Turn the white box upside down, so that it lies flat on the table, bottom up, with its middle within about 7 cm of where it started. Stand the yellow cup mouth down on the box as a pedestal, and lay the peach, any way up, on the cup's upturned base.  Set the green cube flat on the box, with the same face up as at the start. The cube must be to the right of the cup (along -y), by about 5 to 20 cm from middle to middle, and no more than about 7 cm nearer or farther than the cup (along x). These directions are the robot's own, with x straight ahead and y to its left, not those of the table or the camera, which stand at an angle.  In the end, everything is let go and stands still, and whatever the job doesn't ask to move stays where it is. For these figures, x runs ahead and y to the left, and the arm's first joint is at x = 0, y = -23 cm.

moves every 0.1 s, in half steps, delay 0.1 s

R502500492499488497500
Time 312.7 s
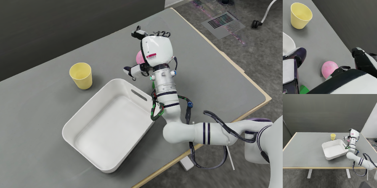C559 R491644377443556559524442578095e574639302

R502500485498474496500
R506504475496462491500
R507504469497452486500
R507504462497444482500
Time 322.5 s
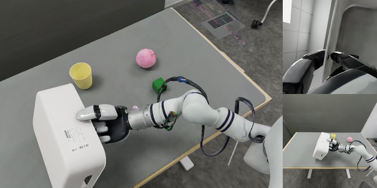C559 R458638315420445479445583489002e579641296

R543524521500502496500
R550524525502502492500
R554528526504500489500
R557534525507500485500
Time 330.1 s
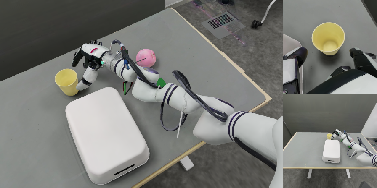C559 R441669372436573475470506595088e544632310

R469534486
R478530489
R484526492
R487522494
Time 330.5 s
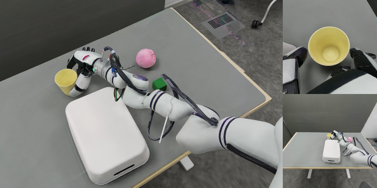C559 R435675369437573475469507595088e534631305

R489514496499500502493
R490508497499500502493
R492502498499500502464
R497498498499500502466
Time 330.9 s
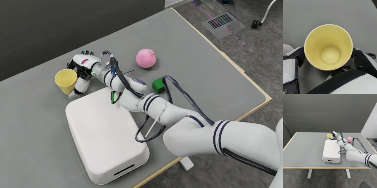C559 R434678369437574475469507595082e528629301

R498498499499500502477
R500500500500500500490
R502500501500500500490
R501500503500500500490
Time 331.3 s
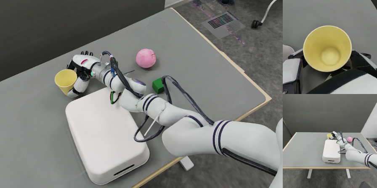C559 R433678368437573474469507595065e527629301

hold
hold
hold
hold
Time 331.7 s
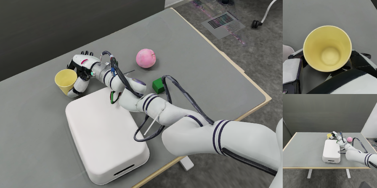C559 R433678368437573474469507595065e528629301

R500488500505500499490
R500476500511498497490
R502458492530494490490
R507448488544490482490
R509440473554486476490
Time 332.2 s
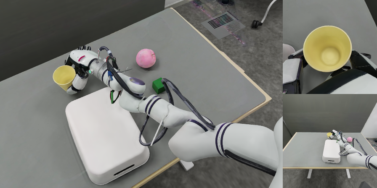C559 R433671368441579484467494594065e532633300

R516442465561486472490
R520448451563484473490
R523452446563484473490
R531456441563486473490
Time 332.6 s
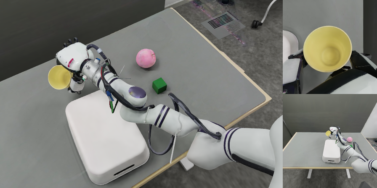C559 R437658361457589517453462580065e542639297

R533456438562486474490e547528465
R536464433564486475490e549528457
R535468426560484478490
R538474422565484474490
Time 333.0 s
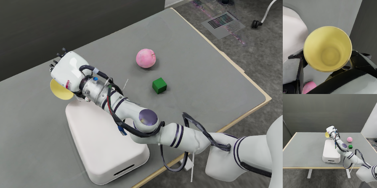C559 R444649349470578554437441551065e552644292

R542476423565484474490e563516465
R543482421565484474490
R541484420561482476490
R543486425565480474490
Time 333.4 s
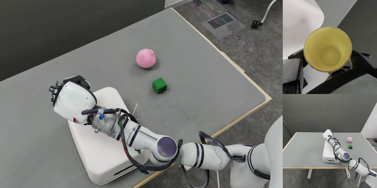C559 R452643334475550583422438513065e565646287

R543488428565480474490
R542494430564478475490
R540498430561476476490
R535502442558478477490
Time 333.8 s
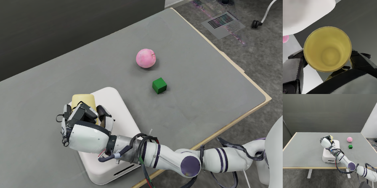C559 R461640320467513594414456476065e579643291

R530508446552480480490
R523514458542482481490
R517516468536484482490
R511522481525488485490
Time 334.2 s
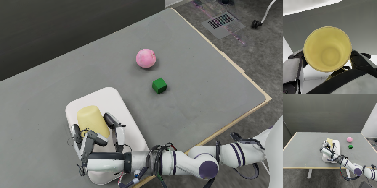C559 R466642311455485588414481452065e588637297

R507532488517490487490e506482529
R503522495509494493490e499488521
R500506500
R500496500
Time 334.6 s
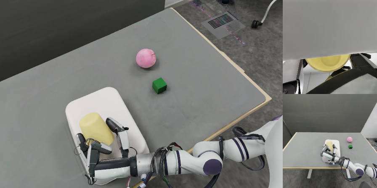C559 R467646309448480583416493446065e590634301

hold
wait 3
R500510500503502499508
R497520501
R499526495
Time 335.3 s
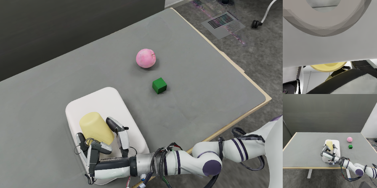C559 R467647309449479583416493447065e589634301

R501524494
R506516487
R510512480
R513516475
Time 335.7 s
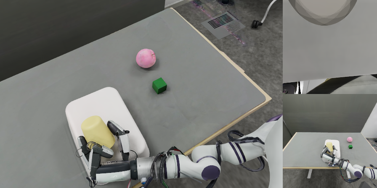C559 R468650308450477583415493447065e588635301

R513520475
R511524478
R510526480
R509528482496498495500
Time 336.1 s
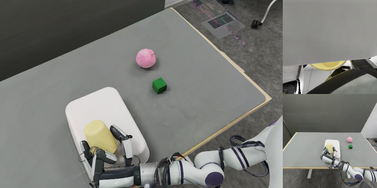C559 R470651305451476583415492447065e589636299

R508530484496498495500
R506528487494498494514
R503526490495498492505
R502520492495498492526
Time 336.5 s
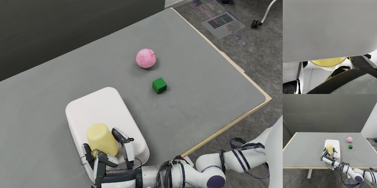C559 R471652303450476583416492447067e589636299

R500502496497500498527
R500496500500500500520
R500496504500500500513
R501498503500500500508
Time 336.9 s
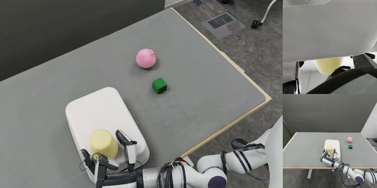C559 R471654302449479583416493446085e590636298

R499500502500502500506
R498500503500502500505
R501502503498500499505
R501502503
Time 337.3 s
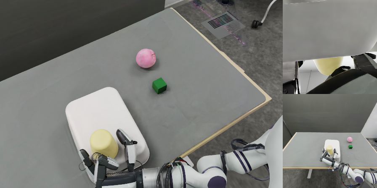C559 R471654302449479583416493447088e590636298

hold
hold
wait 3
R510482483496500502500
R521468466493500508500
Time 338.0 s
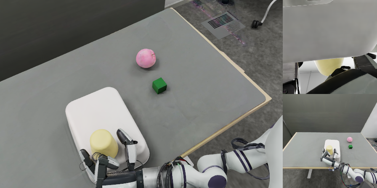C559 R472653302449479583416493447088e591635298

R538458455476502513500
R553448455464504518500
R563456480452508522500
R568470508444512523500
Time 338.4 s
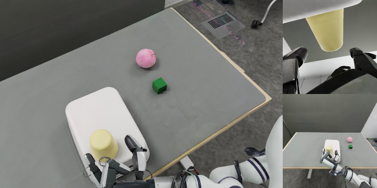C559 R479644295453490588416474452088e596634294

R569482541445518521500
R568494562445520518500
R565512586445522514500
R558522601443524513500e516454547
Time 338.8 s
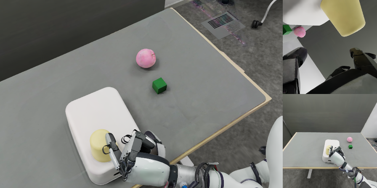C559 R492641305463522590418446480088e602627298

R551528613445528509495e508456549
R545532616449528507495
R538538619450528505495
R535542619449530504495
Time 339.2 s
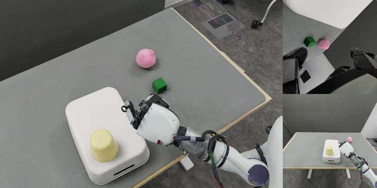C559 R502648327477556579422441519088e604618307

R531542612450530502495
R528540608451528501495
R524536596452526502495
R525532590456526499495
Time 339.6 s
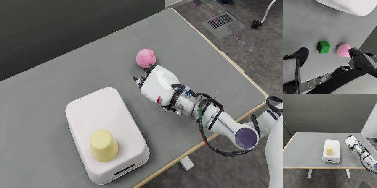C559 R508658349489583555431454556083e603607315

R525530578456526499495
R525524571458526500495
R521522555462522501495
R518522544466518498495
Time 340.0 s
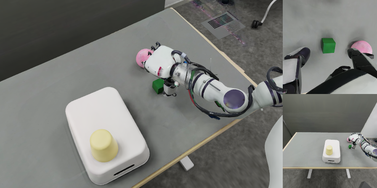C559 R513664363497596527443476579078e602598321

R515520530469512498500
R510516522472508500500
R507518516478504501500
R505522510483502501500
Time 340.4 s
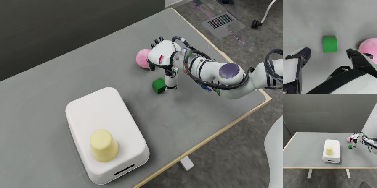C559 R516669369500600506449494586074e601594323

R505516503491500499500
R503508499
R502506497
R504506498
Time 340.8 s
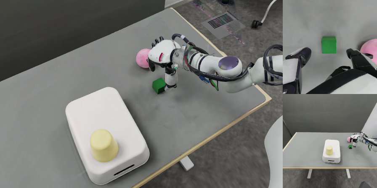C559 R516670370499600501450499586074e600594323

R504506500
R504506500
R503504499
hold
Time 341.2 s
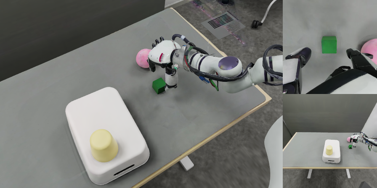C559 R516671370499600501450499586074e600594323

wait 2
R500512500
R500522500
R503536499498498499500
R503542499
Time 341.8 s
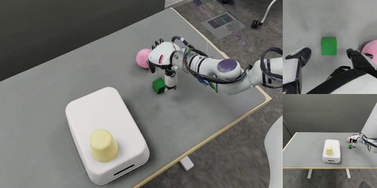C559 R516674370499600501450499586074e600596323

R503540499
R501534498
R500524500500498500482
R499518502502498501482
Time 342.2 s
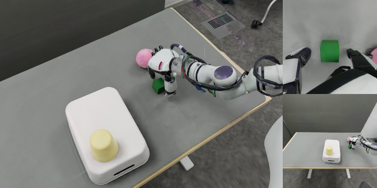C559 R517682369500600500449500586072e599602321

R501508503502500501460
R502502501500500500462
R501496503500500500475
R500496504500502500489
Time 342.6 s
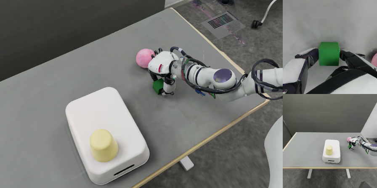C559 R517684369500600500448500585037e599604321

R500496504502502501489
R499498502502500501489
hold
hold
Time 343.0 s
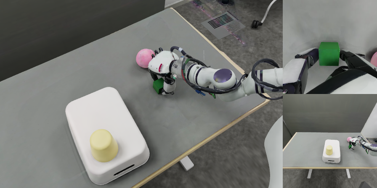C559 R517684369500600501448499586037e599603321

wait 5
R497476498499498497490
R495452497501498494490
R475432480505492496490
R458430461504486498490
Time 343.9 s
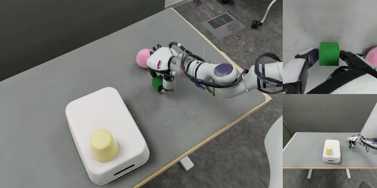C559 R515677369503600502446500584037e599599323

R440430436503478499490
R433430425502474501490
R429432413498468503490
R433434410495466504490
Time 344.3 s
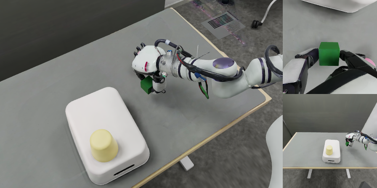C559 R503663356503600506432498573037e597595325

R436442405493466508490
R436448401492464509490
R443464405492464505490
R447474410492466502490
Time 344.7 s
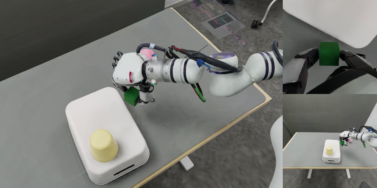C559 R491652337499600504416497554037e594595327

R458492423493470500490
R466504433496474500490
R479522457497484498490e477528503
R489534475498490496490e485526498
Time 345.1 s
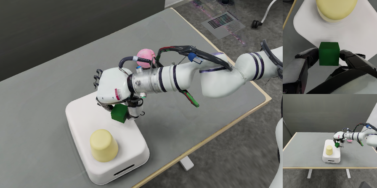C559 R483650323498600501406498535037e587598329

R498526492
R500510496
R502504497
R502504497
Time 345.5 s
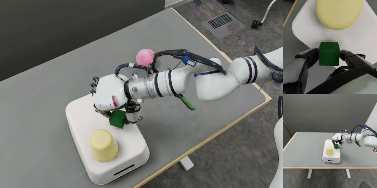C559 R482654321500600501406499533037e586601329

R501504498
R501502498
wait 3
R500508500
R502514501
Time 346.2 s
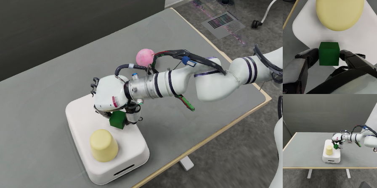C559 R482654321500600500405500533037e586602329

R503518499
R500518500
R500514500
R501512498
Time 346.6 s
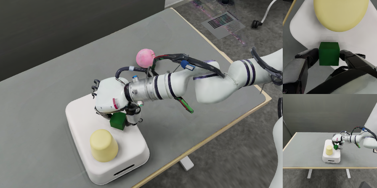C559 R482657321500600501405500533037e586603329

R501510498
R500510500
R500506500499500502514
R500504500499500502505
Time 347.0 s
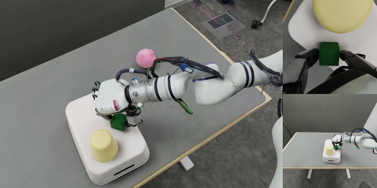C559 R482659321500600500405500532037e586603328

R500500500500500500532
R501496503500502500531
R501496503500502500524
R498496503500500500514
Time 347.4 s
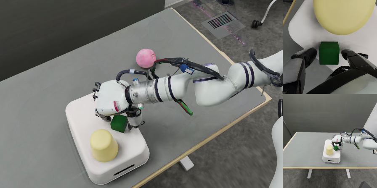C559 R482659321500600500405500532055e586603328

R500498504502500501509
R501500503500502500506
R502500501500500500505
hold
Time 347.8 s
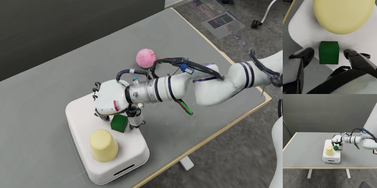C559 R482659321500600500405500532063e586603328

hold
hold
hold
R501476503500502500500
R501450503499504502500
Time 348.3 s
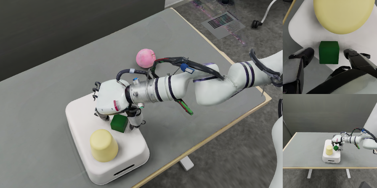C559 R482658321500600500405500533063e586603328

R503426518497510505505
R507418535497516505505
R518440574498526503511
R527462603499534502511
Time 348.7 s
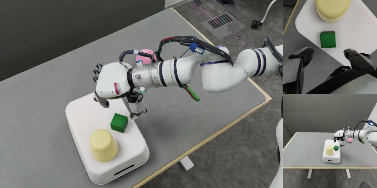C559 R483645327497600498409498541064e588597329

R537488620499536497515
R535500619501534498512
R535512619501532498515
R535518619502532497512
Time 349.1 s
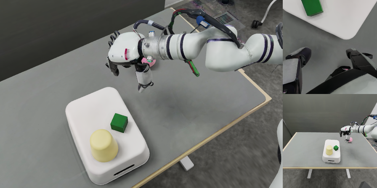C559 R490642350497600498422498562075e592593328

R536524618502532497514
R534530614501530498511
R533534611501530498510
R533536608501530498508
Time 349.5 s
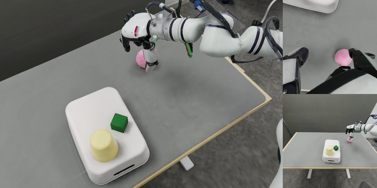C559 R498647378498600501440498580085e590595329

R531538596500528500507
R527540586500526500506
R520546568499520497505e468538502
R516550551498518499500
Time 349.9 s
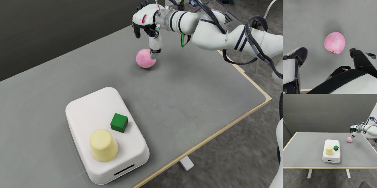C559 R504654395499600502455498589088e586600330

R508550526497512501500
R504550512
R496528502
R498512499
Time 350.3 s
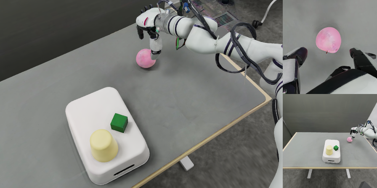C559 R506663401500600501461499592088e581605329

hold
R499504497
R498502496
hold
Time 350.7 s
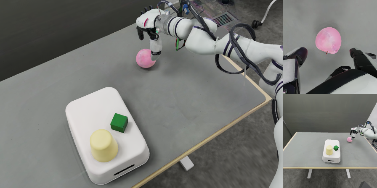C559 R506664401500600501461499592088e581606329

hold
hold
hold
R500512500
R500522500498502499500
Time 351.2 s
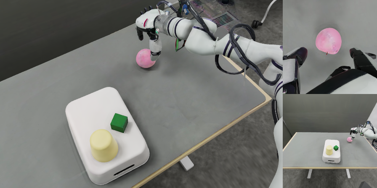C559 R505664401499600501461499592088e581606329

R499536497
R499540497
R501544498
R502542501
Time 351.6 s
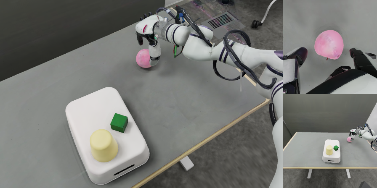C559 R505671400500600500462500592088e579609328

R500536500
R500530500
R500522500500500500493
R500518500500500500493
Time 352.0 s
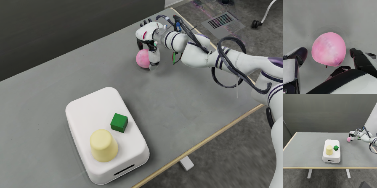C559 R505678400500600500462500592088e578613327

R500510500500500500470
R500504500500500500472
R501500503500500500481
R501500503500500500492
